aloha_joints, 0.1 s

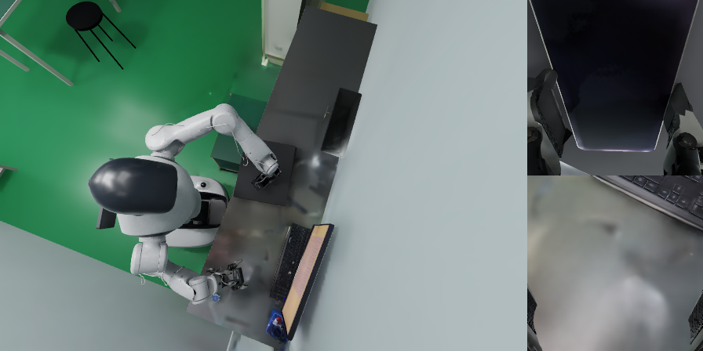R joints -107 -79 124 -134 -52 -29 62, 358 -343 190, 79 21 -57, 26 -96 1, 121. L joints -22 -69 54 -79 69 -43 7, 463 203 87, 3 -3 -100, -71 70 -4, 77. Camera 447 -107 1373, -1 23 -97, 100 3 0
[-0.390, -1.196, 0.950, -1.374, 1.202, -0.745, 0.116, 0.63, -1.874, -1.377, 2.164, -2.336, -0.907, -0.507, 1.088, 1.00]

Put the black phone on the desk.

[-0.404, -1.190, 0.949, -1.389, 1.198, -0.751, 0.112, 0.29, -1.874, -1.377, 2.164, -2.336, -0.907, -0.507, 1.088, 1.00]
